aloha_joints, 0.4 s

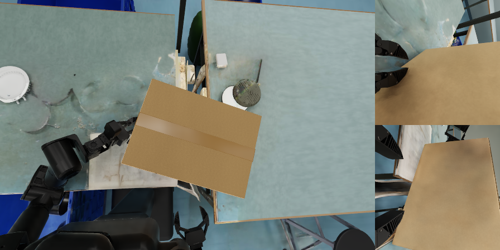R joints 99 -5 -13 -126 -21 -58 23, 76 -287 74, 97 18 -14, 18 -98 0, 94. L joints -29 16 -31 -131 43 80 8, 448 -76 65, 53 -66 -54, -79 -62 -1, 16. Camera 304 -200 857, 16 -11 -98, -2 -99 11
[-0.501, 0.284, -0.538, -2.278, 0.756, 1.404, 0.138, 0.17, 1.733, -0.093, -0.229, -2.192, -0.371, -1.010, 0.400, 1.00]

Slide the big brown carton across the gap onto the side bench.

[-0.532, 0.291, -0.605, -2.264, 0.893, 1.359, 0.260, 0.20, 1.733, -0.093, -0.229, -2.192, -0.371, -1.010, 0.400, 1.00]
